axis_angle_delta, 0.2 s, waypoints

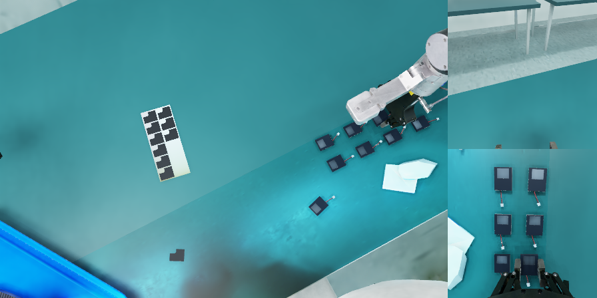R 348 -384 35, -1 20 -98, 100 3 0, 23. L 569 326 156, 79 -24 -57, -27 -96 2, 69. Camera 178 42 976, 25 -12 -96, -43 -90 0

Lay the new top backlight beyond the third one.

right position: 0.5 -0.8 -0.5; rotation: -0.14 0.12 -0.98 0.8; gripper: 1.3
